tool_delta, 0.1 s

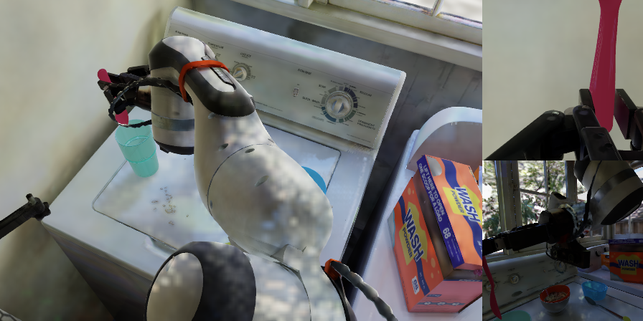R -275 610 669, -84 22 50, -51 3 -86, 19. Camera 908, 0 79 61, 100 0 0

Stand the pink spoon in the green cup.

R508499503500500500481
